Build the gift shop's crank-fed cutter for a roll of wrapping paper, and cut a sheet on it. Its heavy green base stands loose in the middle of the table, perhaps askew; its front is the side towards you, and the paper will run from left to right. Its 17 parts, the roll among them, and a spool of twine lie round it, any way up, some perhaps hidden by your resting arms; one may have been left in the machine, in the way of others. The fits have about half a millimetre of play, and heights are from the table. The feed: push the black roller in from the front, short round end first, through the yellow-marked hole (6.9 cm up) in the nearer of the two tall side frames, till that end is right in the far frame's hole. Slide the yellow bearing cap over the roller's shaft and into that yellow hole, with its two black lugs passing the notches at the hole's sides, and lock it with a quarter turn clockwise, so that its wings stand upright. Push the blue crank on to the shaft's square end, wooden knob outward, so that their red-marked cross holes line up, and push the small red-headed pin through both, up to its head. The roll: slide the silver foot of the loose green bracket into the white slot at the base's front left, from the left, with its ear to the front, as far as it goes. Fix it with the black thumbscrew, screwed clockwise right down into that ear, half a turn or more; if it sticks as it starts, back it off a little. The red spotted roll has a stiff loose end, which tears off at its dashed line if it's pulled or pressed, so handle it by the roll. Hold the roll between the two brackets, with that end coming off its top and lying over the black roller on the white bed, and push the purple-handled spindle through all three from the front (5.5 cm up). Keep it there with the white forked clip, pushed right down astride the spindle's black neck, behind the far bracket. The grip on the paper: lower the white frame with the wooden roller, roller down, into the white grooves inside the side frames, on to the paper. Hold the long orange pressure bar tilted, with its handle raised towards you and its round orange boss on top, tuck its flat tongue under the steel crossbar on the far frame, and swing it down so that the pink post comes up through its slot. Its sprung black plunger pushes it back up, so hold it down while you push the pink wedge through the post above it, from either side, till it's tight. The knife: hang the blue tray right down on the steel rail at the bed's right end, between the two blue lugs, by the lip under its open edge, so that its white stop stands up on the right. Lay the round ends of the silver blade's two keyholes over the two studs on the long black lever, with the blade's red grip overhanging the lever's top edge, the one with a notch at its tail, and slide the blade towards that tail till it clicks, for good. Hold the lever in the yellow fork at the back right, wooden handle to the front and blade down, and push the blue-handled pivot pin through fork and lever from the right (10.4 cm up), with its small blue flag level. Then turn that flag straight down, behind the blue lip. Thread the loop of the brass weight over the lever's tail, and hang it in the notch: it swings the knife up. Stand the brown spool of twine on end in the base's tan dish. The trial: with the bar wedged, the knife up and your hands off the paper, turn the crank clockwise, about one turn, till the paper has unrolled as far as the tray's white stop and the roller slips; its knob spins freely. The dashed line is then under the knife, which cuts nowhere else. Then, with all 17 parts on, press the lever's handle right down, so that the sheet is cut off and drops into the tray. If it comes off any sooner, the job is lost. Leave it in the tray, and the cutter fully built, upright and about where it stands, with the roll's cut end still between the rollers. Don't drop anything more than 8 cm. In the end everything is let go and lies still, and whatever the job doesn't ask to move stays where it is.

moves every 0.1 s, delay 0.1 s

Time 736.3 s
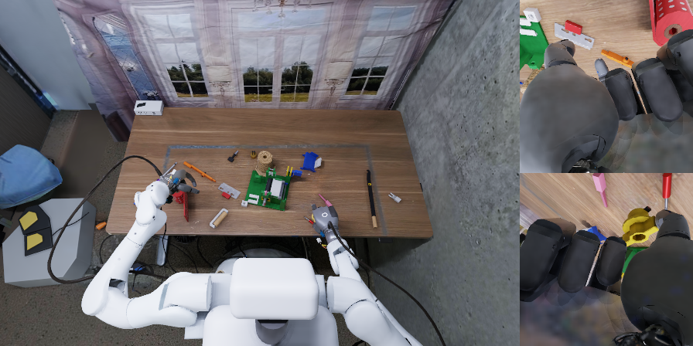C561 R565810370519591536496537407045e614754240 L440790394540590482456536582032e392747281

R449502491509477477490
R450503493509477477490
R452506494508478476490
R453507496509478476490
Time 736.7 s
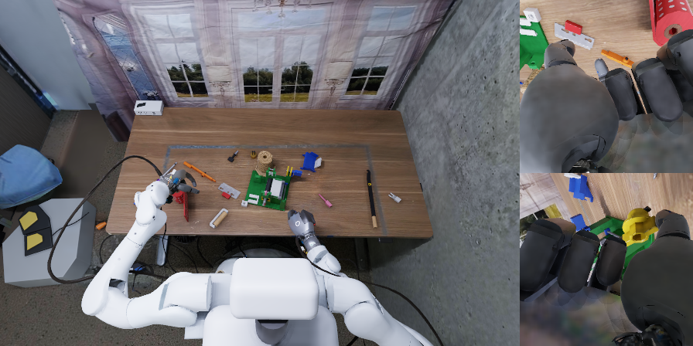C561 R546810367535576555538542418045e616757248 L440790394540590482456536582032e392747281

R454506498509478476490
R455507500509479476490
R455505503510478476490
R457505506510478477490
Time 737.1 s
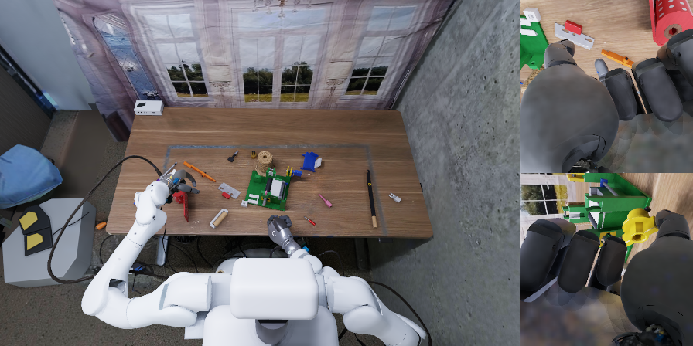C561 R526814367537552577577529443045e613765260 L440790394540590482456536582032e392747281

R459505509510478476490
R464504515510480477490
R468503520509481479490
R480501525506487486490
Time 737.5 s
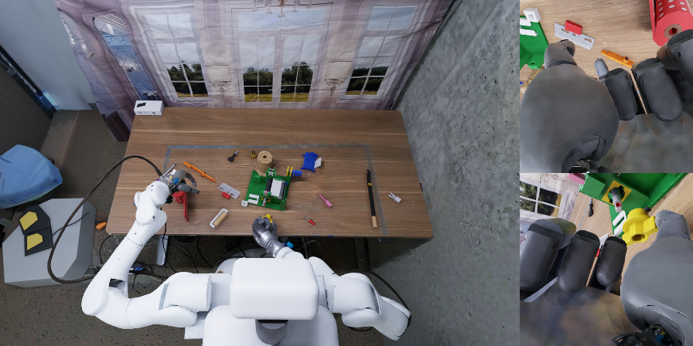C561 R513816370528533590594508468045e609771272 L440790394540590482456536582032e392747281

R491499528504493493490
R498498519503498497490
R501500508
Re502498505
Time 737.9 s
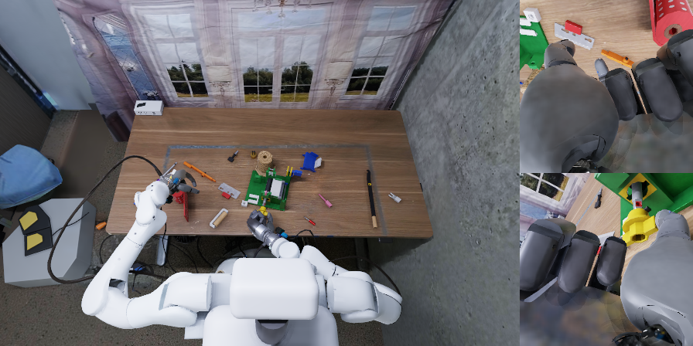C561 R509816378522526594597501477045e607773282 L440790394540590482456536582032e392747281

Re503498505
hold
hold
hold
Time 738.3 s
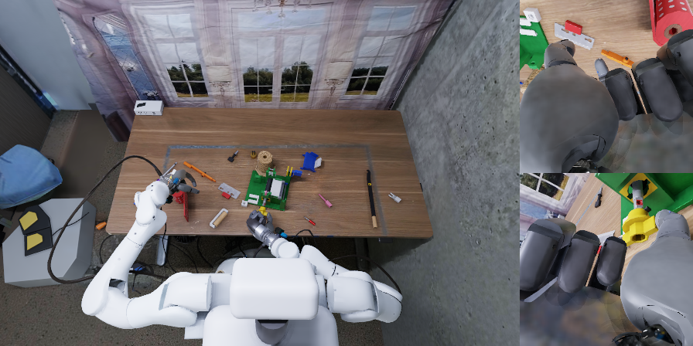C561 R509816378522526594597500477045e607773283 L440790394540590482456536582032e392747281

hold
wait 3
R500500501499499502490
R500500502498498503490
R502499506
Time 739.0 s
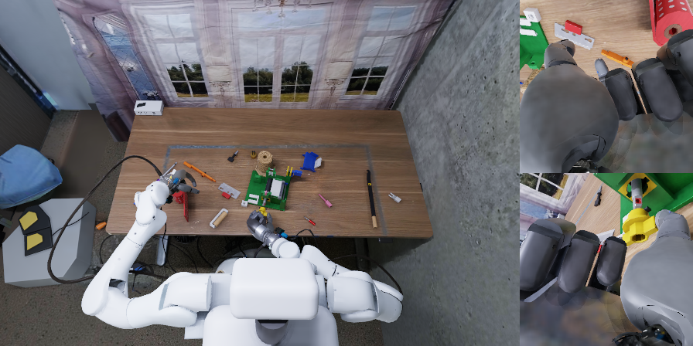C561 R509817378521528594598502478045e608773283 L440790394540590482456536582032e392747281

R502499507
R501499505
R500500502
hold
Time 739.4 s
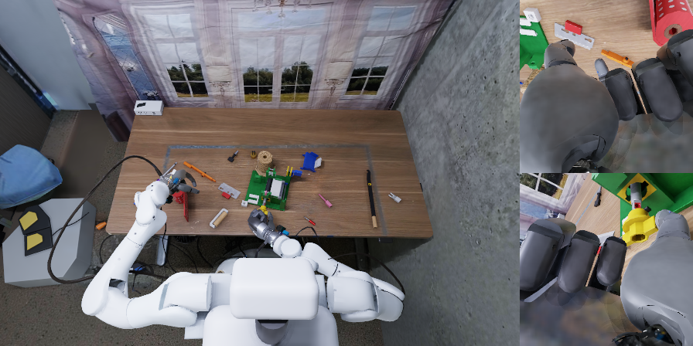C561 R510817379520528594598502479045e609772284 L440790394540590482456536582032e392747281

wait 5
R501499501
R501499501500500501490
R501499502
R502500502
R502502502
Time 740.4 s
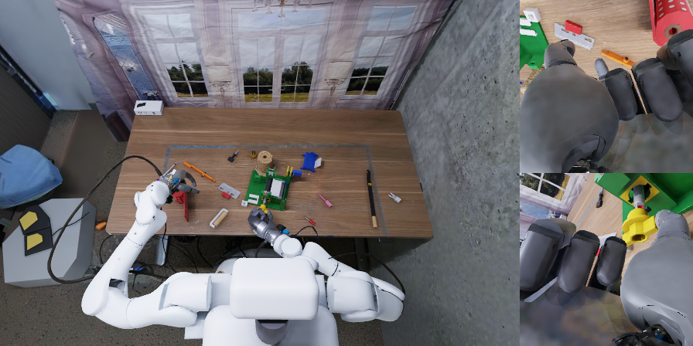C561 R510816380520528594598503479045e609772284 L440790394540590482456536582032e392747281

R502501502
R501501502
R501500503
R501500503
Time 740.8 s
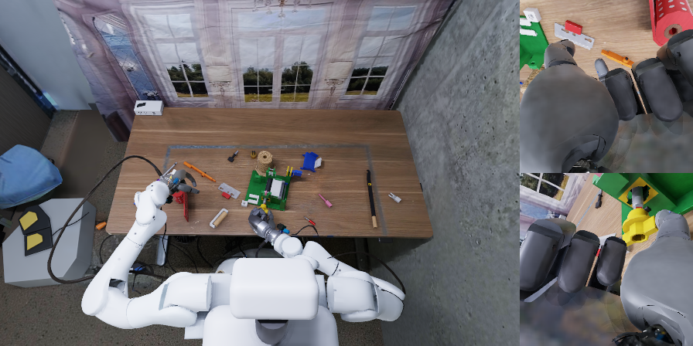C561 R510816381520528594598503479045e609772284 L440790394540590482456536582032e392747281

R502500502
R502500502
R502501502
R502501504
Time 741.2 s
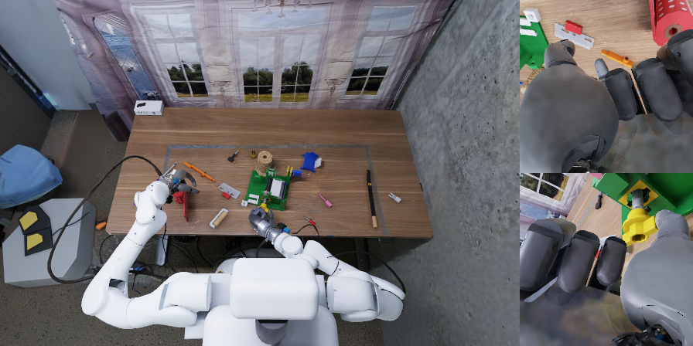C561 R510816382520528594598503479045e609772285 L440790394540590482456536582032e392747281

R502500505
R502499506
R502500506
R502501506
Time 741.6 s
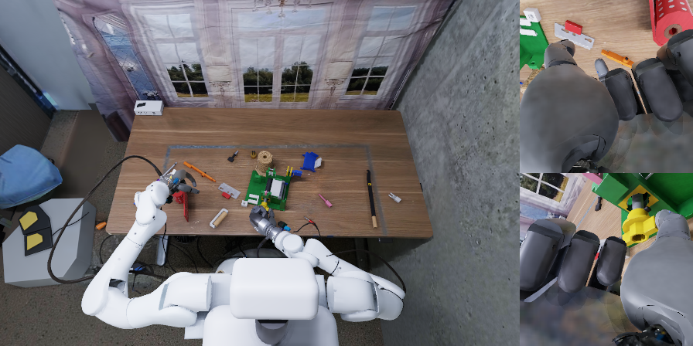C561 R511816384520528594598503479045e609772286 L440790394540590482456536582032e392747281

R501500506
R501499507
R502499507
R502500506
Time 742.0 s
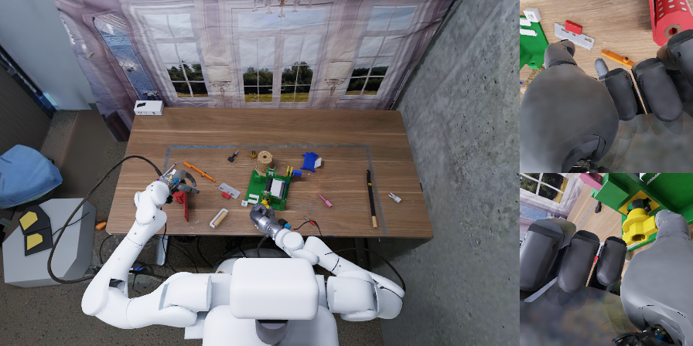C561 R511816386519528594598503479045e609772287 L440790394540590482456536582032e392747281

R501501504
R501501502
hold
hold
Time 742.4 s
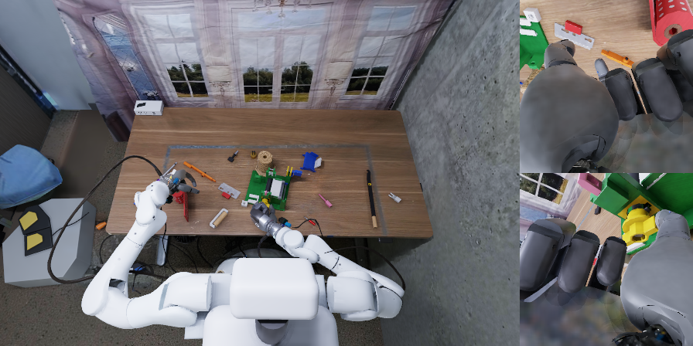C561 R512816388520528594598503479045e609772288 L440790394540590482456536582032e392747281

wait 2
R501500501
hold
R501500502
R501500503
R501500503
R501500503
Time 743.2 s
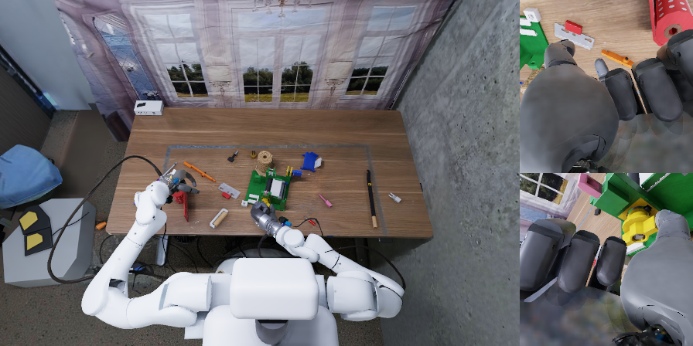C561 R512816388520528594598503479045e609772288 L440790394540590482456536582032e392747281

R501500503
R501500503
R501500505
R501500506
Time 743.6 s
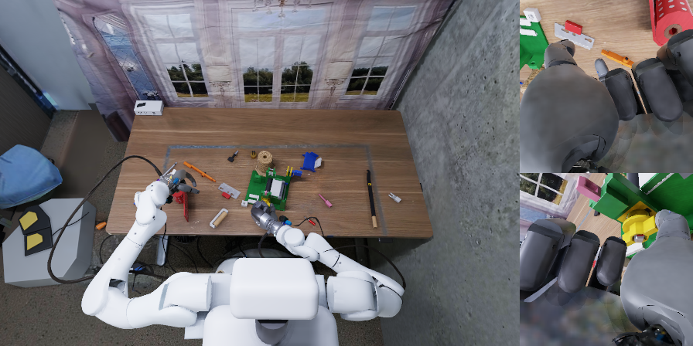C561 R512816389519528594598503479045e609771289 L440790394540590482456536582032e392747281

R502499507
R501499507
R501499507
R501500506
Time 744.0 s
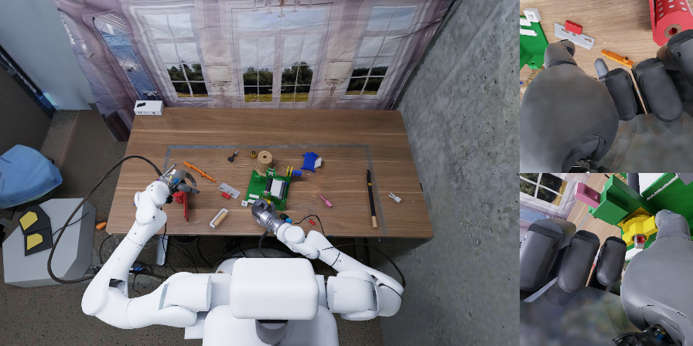C561 R513816392519529594598503479045e608771290 L440790394540590482456536582032e392747281

R501500504
R501499502
R500500500
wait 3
R500500500500500500514
R500500500500500500514
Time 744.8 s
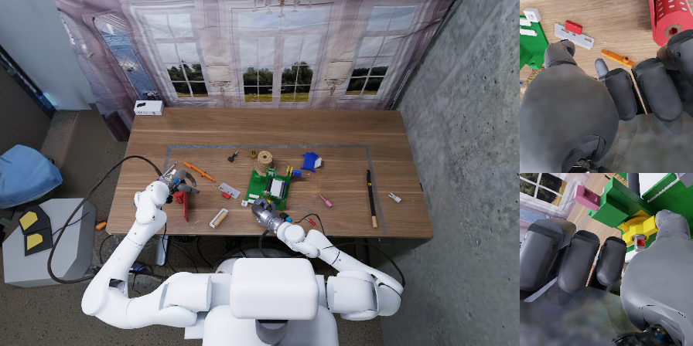C561 R513816392519529594598503479045e608772290 L440790394540590482456536582032e392747281

R500500500500500500514
hold
hold
hold
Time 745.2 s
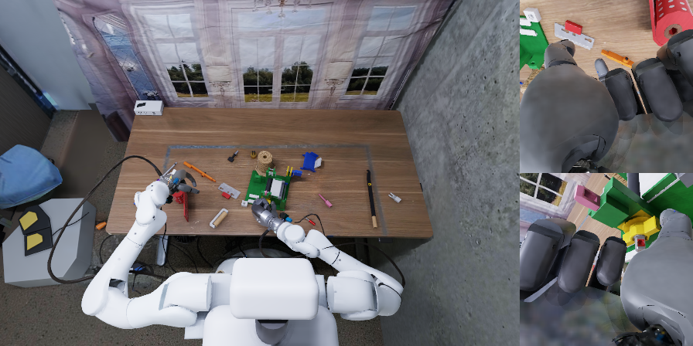C561 R513816392519528594598503479053e608772290 L440790394540590482456536582032e392747281

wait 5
R500497499
R499495497
R499495497
R499496496
R499495496
R499497496
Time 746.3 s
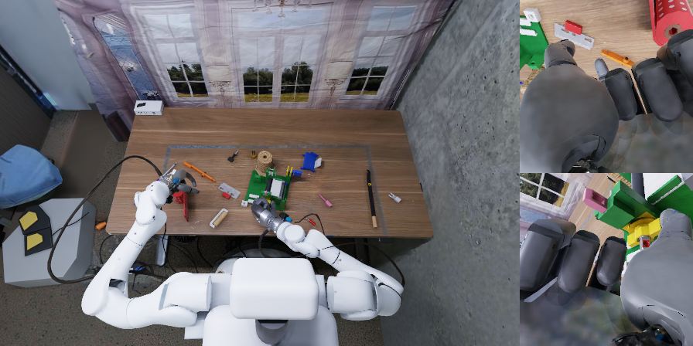C561 R513814392520528594598503479053e608771290 L440790394540590482456536582032e392747281

R497497498
R496498499
R494496499
R493495500
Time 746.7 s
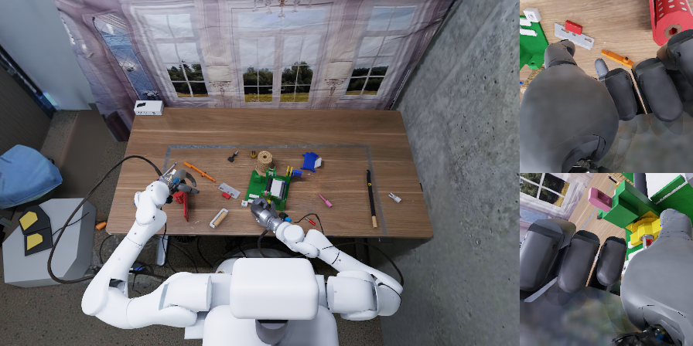C561 R512813392520528594598503478053e608772291 L440790394540590482456536582032e392747281

R492497500
R491499500
R494501499
R499505499
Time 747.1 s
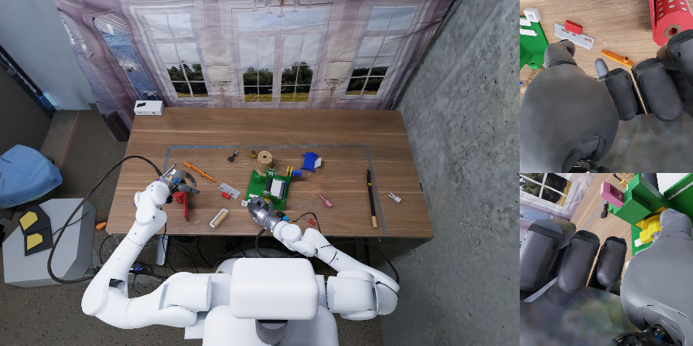C561 R509812392519528594598504479053e606773292 L440790394540590482456536582032e392747281

R502507499
R501506499
R500507498
R500507497
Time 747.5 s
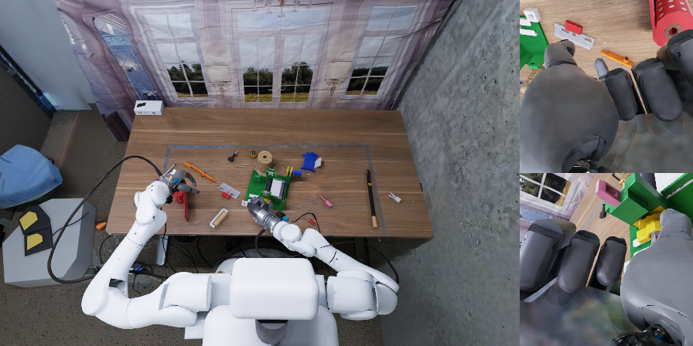C561 R509813392520528594598503478053e606773292 L440790394540590482456536582032e392747281

R500508497
R500509497
R499509498
R498509498
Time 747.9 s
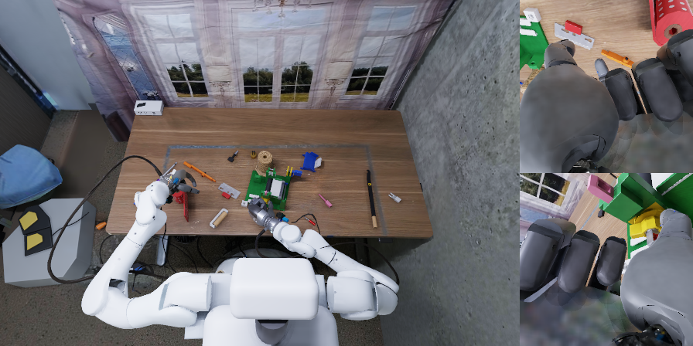C561 R510815392520528594598503478053e606773291 L440790394540590482456536582032e392747281

R497508498
R496506498
R495506499
R495505499
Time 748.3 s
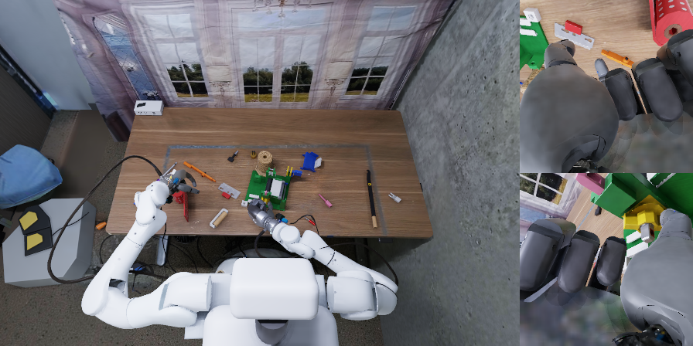C561 R509818392520528594598503478053e605774291 L440790394540590482456536582032e392747281

R495505499
R494504500
R495503499
R497501499
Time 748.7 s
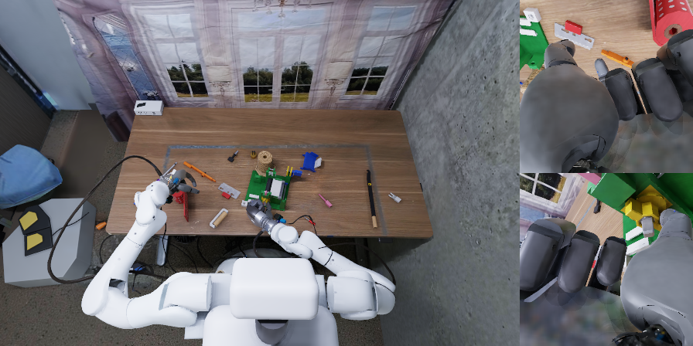C561 R507819392520528594598503478053e603775291 L440790394540590482456536582032e392747281

hold
hold
hold
R500499493 L487501496501496503500
R500498486 L475502493501493506500
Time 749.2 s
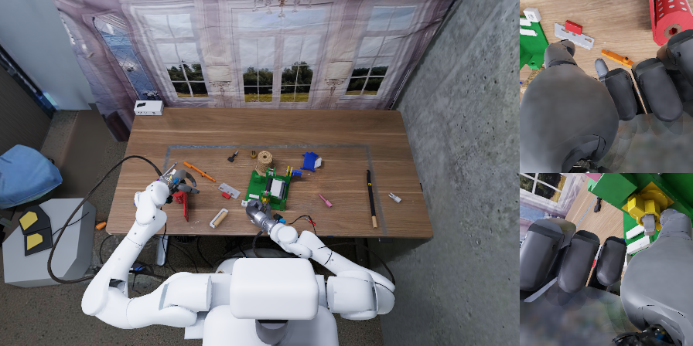C561 R507819392520528594598503479054e604775290 L438790393539591483454535582032e392746279

R499495472 L457503487502489509500
R497493462499501501500 L445505484502487511500
R506487463492509509496 L437508481502486511500
R516481470486517516500 L437510481502487511500
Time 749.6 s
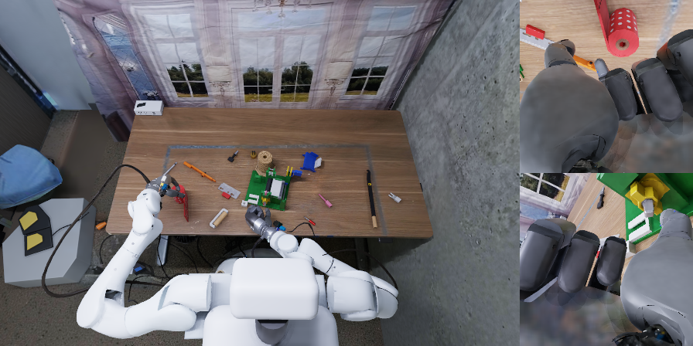C561 R507816382521531593597505476054e605774285 L421791389529595490439526575032e391745272

R528476486484522519495 L436514480501487511500
R532475495484523520500 L435517480501486511500
R538476504485523519500 L436522480501486511500
R540477507485523519500e498500483 L439527480501486511500
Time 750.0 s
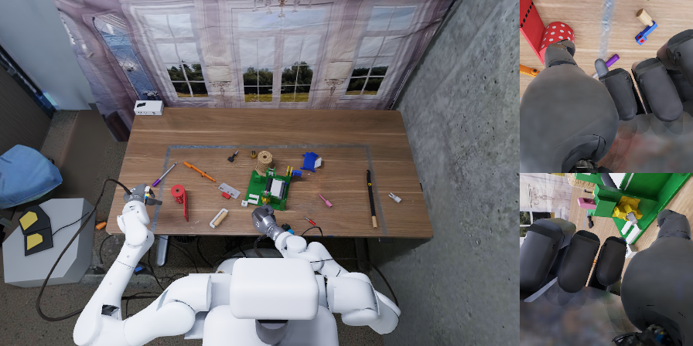C561 R516808376534557575582521447049e603775274 L396796383514599498424512563032e393745261

R542479510485523518495e497500489 L448534482501488510500
R542479512486523518495 L458541484500490508500
R543480514486523519495 L476539489499494504500
R544481515485523519500 L488533493499497501500
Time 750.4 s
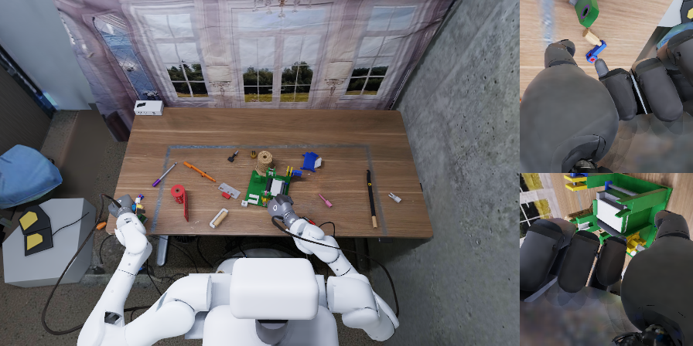C561 R531801379534581548555525420043e601776270 L376808377501600501414500552032e396747257

R545483517485523518500 L496517498
R545484519486523518500 L498507499
R545485520486523518495
R545486520485523518495
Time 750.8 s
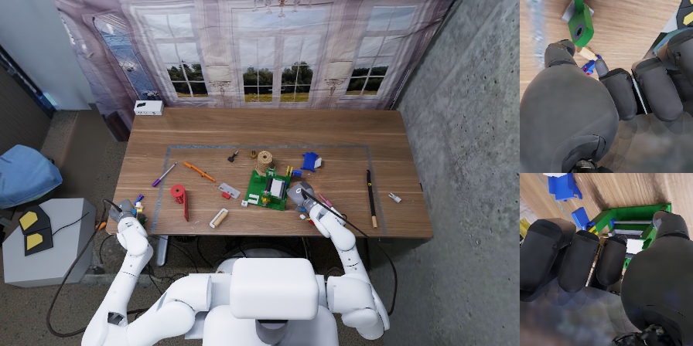C561 R546795383520596519522515404039e596779273 L374815376500600500414500550032e397749256

R544487520485523519495e508497526
R543487521486523519500e516492527
R544491520485523518500
R541492520485523518500
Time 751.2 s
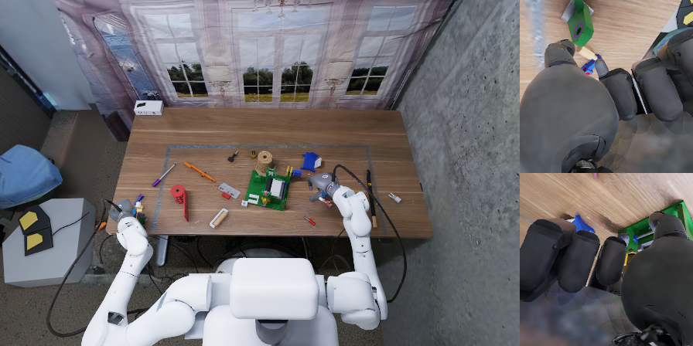C561 R563792390495600495488494401032e599778282 L374815376500600500413500550032e397750257

R538493519486521517500e537476520
R537496516487520515500e536475517
R529499513490515511500
R521500510493511508500
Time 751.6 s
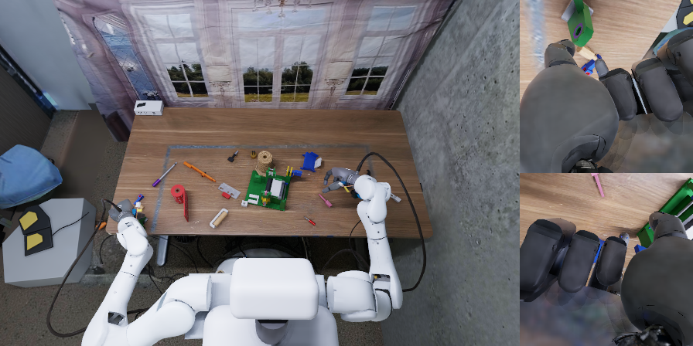C561 R576790396467593481465470411032e609771290 L374815376500600501413500550032e397750256

R510499505496505505500e510491504
R505499502e510492500
R502499500
hold
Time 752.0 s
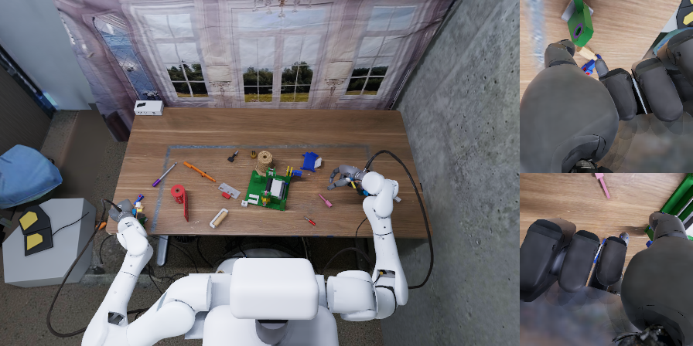C561 R580790398460590480461464415032e612768292 L374815376500600501413500550032e397750257

hold
hold
L500507500500499500500
L500514500
L500520498499498499500
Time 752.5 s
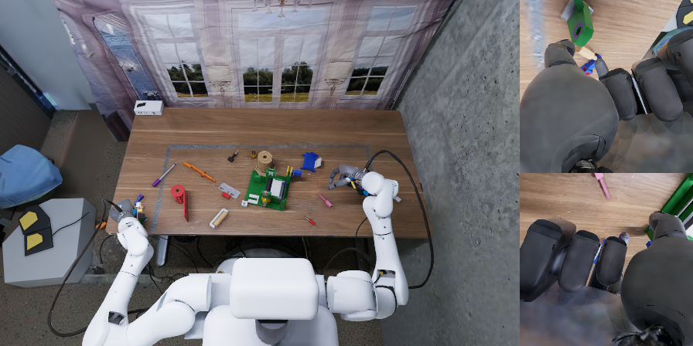C561 R580790398460590479461463415032e612768292 L374816377500600501413499550032e398750257

L500518498
L500515500
L500512500
L501510499
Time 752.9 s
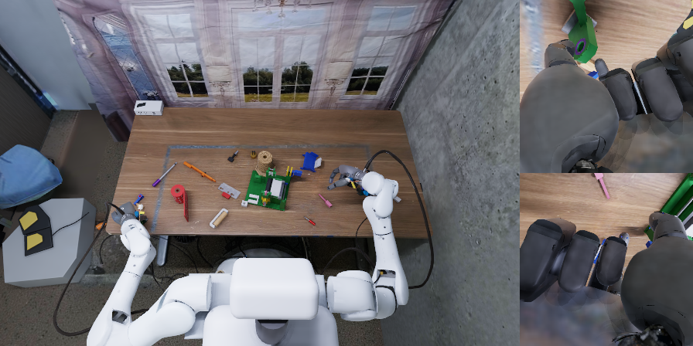C561 R580790398461590479461464415032e612768292 L374822377500600500413500548032e399753258

L501505499
L501505500
L500506501
L500508500
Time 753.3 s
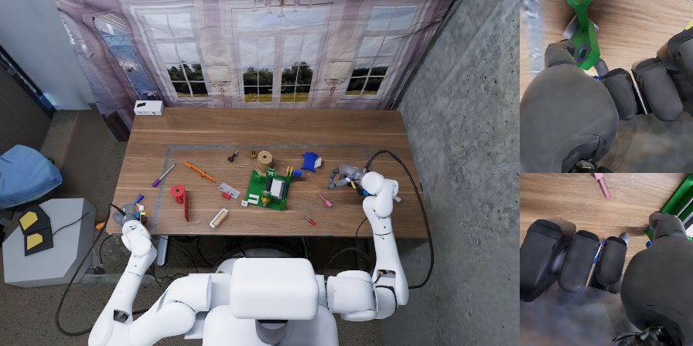C561 R580790398461590479461463415032e612768292 L374825377500600500413500548032e399754258

L500508499
L501505499499500500469
L501502499499500500469
L500500500500500500493
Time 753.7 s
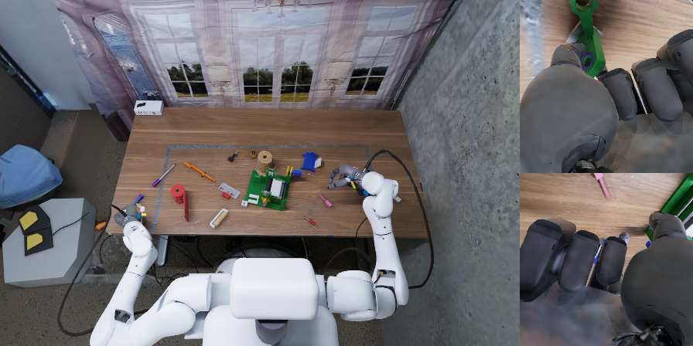C561 R580790398461590479461463415032e612768292 L374827376500600500413500548009e400754258

L500500500500500500494
L500500500500500500493
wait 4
L500492500
L500485500
L505465503500503500493
L512450505500507500493
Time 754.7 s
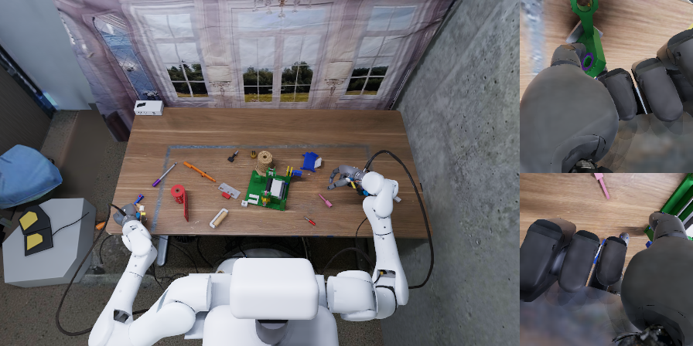C561 R580790398461590479461463415032e612768292 L375824376501600499413501549009e399753258

L530444514501515501493
L546448519502522501493
L561461522501526500493
L564470522501525501493
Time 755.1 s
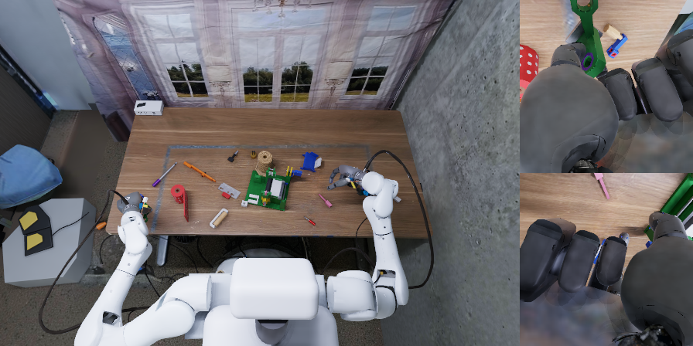C561 R580790398461590479461463415032e612768292 L391803382501600500429501570009e394744258

L569482522501525501493
L571490522500525500493
L572499522500525500493
L571503523501524500493
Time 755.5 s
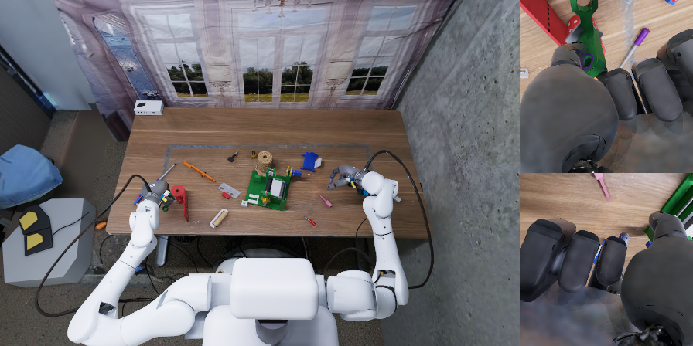C561 R580790398461590479461463415032e612768292 L416799390500600500453500588009e390740265

L571512520500523500493
L569517519499523500493
L568523517499522500494
L566526517500521501494e510524544
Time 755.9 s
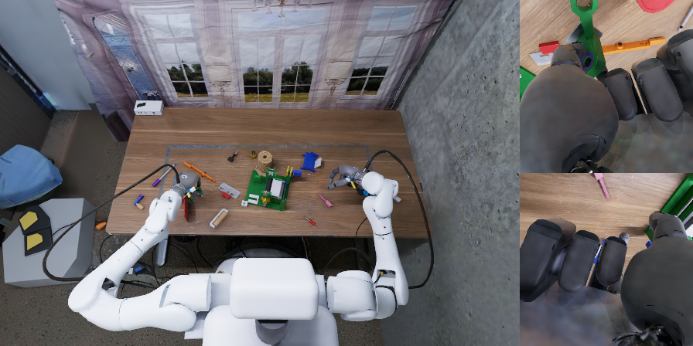C561 R580790398461590479461463415032e612768292 L444802398501600501484499599009e389738282

L567532514499520500494e520543538
L572534512499520499494
L564534509499518500494
L559534506499516500494
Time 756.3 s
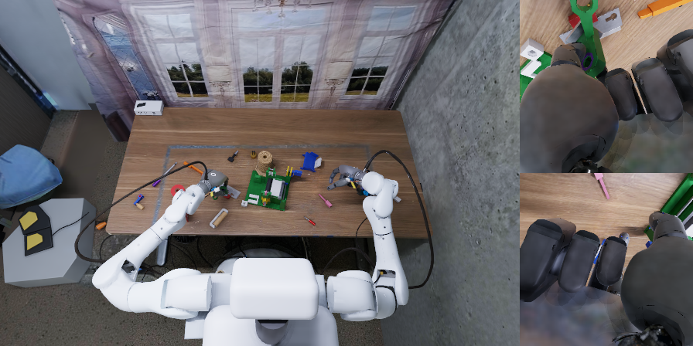C561 R580790398461590479461463415032e612768292 L470814403500600501512499599009e395750296

L543527502499509500494
L532519499499503500494
L515509499
L506503499
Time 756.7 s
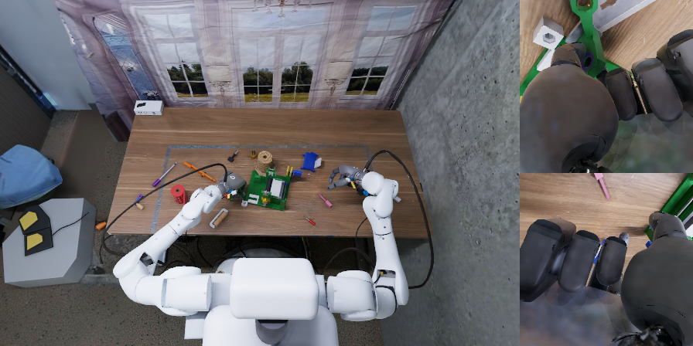C561 R580790398461590479461463415032e612768292 L486823404500600500523500597009e404759304

hold
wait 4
L502502499501499500494
L504504498
L507504496501500500494
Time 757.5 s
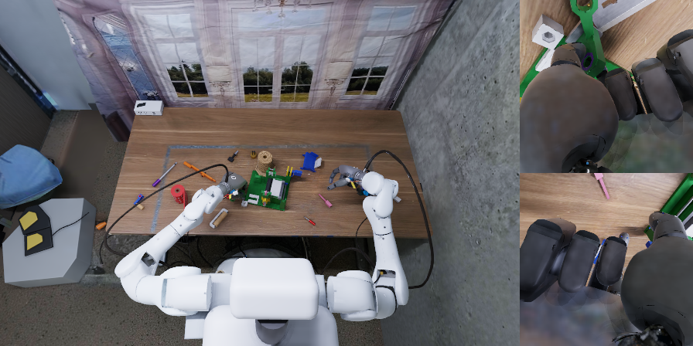C561 R580790398461590479461463415032e612768292 L486824404499600501522499598009e405760304

L508502496
L508500497
L506500497
L504500498
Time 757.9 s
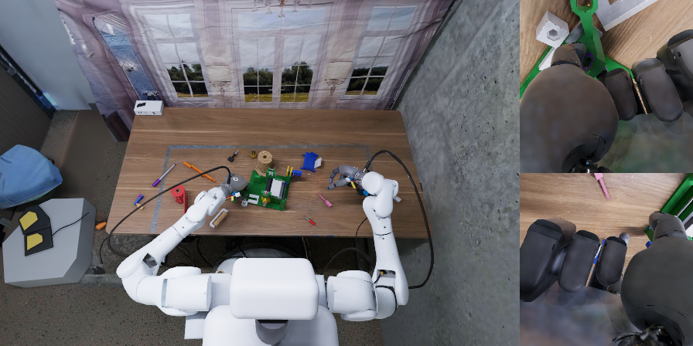C561 R580790398461590479461463415032e612768292 L488825403499600502521498598009e405761304

L502500499
L502500499
L502500499
L502500499
L502500499
L502500499
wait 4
L501500499
L501499498501500499494
L502499498
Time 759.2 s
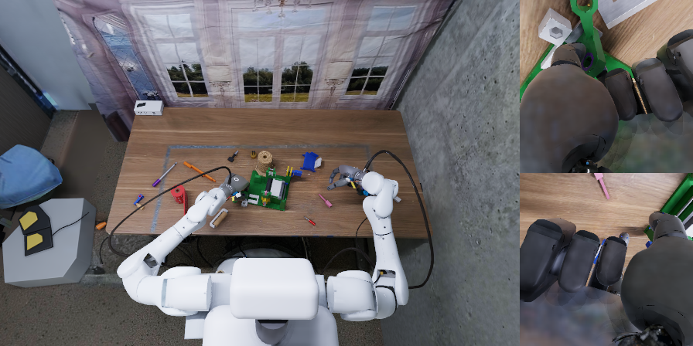C561 R580790398461590479461463415032e612768292 L489825403500600502522498598009e406762303

L502500499
L501500500
L502500500
L503500499
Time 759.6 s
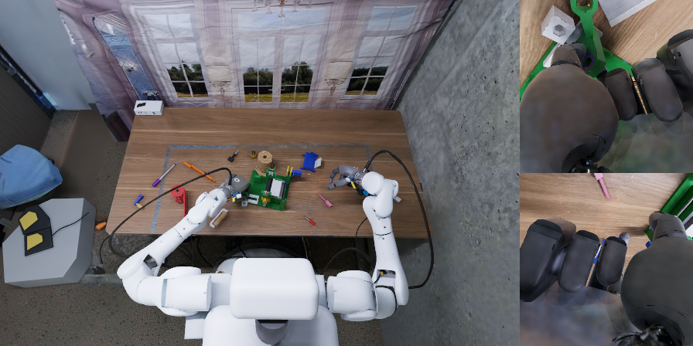C561 R580790398461590479461463415032e612768292 L490825402500600503522497598009e406762303

L503500499
L505500499
L508500498
L507500498
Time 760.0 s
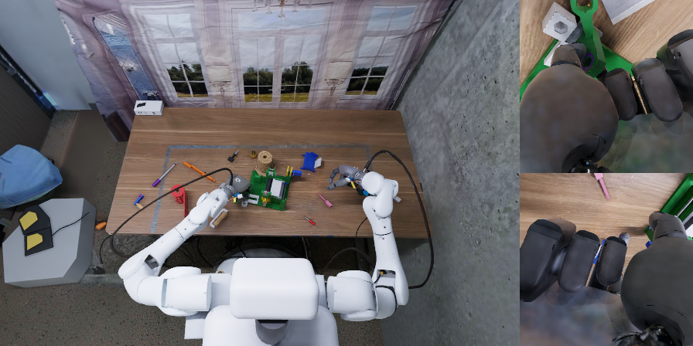C561 R580790398461590479461463415032e612768292 L491825402500600503521497598009e407763303

L507499498
L507499498
L507500498
L507500498
